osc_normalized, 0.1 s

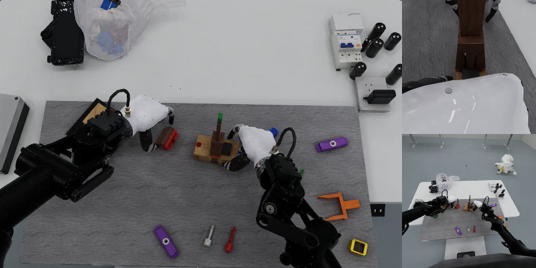R 458 -51 76, 14 75 -64, 98 -19 -1, 59, tips -57 103 188, -61 181 203, -63 120 151, -83 124 141, -103 129 132. L 498 100 75, -20 -42 -88, 90 -43 0, 59, tips 36 102 187, 37 193 197, 43 127 147, 64 131 139, 85 135 132. Camera 150 3 977, 36 1 -93, 2 -100 0

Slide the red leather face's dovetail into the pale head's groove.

[0.001, 0.005, -0.012, 0.000, 0.000, 0.000, -0.39, 0.000, 0.000, 0.000, 0.000, 0.000, 0.000, 0.000, 0.000, 0.000, 0.000, 0.000, 0.000, 0.000, 0.000, 0.000, -0.003, -0.005, -0.015, 0.000, 0.000, 0.000, -0.41, 0.000, 0.000, 0.000, 0.000, 0.000, 0.000, 0.000, 0.000, 0.000, 0.000, 0.000, 0.000, 0.000, 0.000, 0.000]
